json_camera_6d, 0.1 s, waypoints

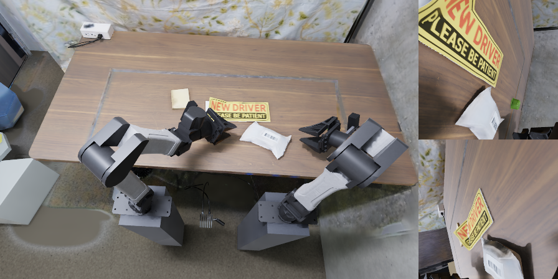R 340 -16 875, -59 -39 71, 29 72 63, 48. L 80 -30 884, 70 -26 67, 40 -63 -67, 47. Camera 850, 1 -47 -88
{"right": {"position": [0.340, -0.016, 0.875], "rotation": [0.756, -0.575, 0.312, 0.289, 0.721, 0.630], "gripper": 0.048}, "left": {"position": [0.080, -0.030, 0.884], "rotation": [-0.597, -0.729, 0.335, 0.398, -0.632, -0.665], "gripper": 0.047}}

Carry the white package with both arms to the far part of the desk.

{"right": {"position": [0.336, -0.008, 0.885], "rotation": [0.755, -0.569, 0.325, 0.260, 0.715, 0.649], "gripper": 0.048}, "left": {"position": [0.082, -0.020, 0.894], "rotation": [-0.598, -0.711, 0.371, 0.363, -0.652, -0.665], "gripper": 0.048}}
